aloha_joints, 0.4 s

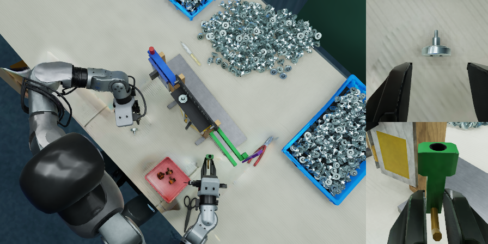R joints 0 -51 4 -9 41 -4 35, 277 -166 99, 71 66 -25, 68 -73 -1, 11. L joints -66 72 -75 -8 -21 -7 -67, 185 99 44, -34 -46 -82, -80 60 -1, 37. Camera 201 -133 1013, 11 12 -99, 72 -69 0
[-1.157, 1.250, -1.305, -0.141, -0.364, -0.114, -1.171, 0.46, 0.003, -0.890, 0.076, -0.150, 0.719, -0.067, 0.617, 0.13]

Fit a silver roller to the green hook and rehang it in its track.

[-1.124, 1.165, -1.330, -0.063, -0.321, -0.156, -1.145, 0.47, 0.003, -0.890, 0.076, -0.150, 0.719, -0.067, 0.617, 0.00]
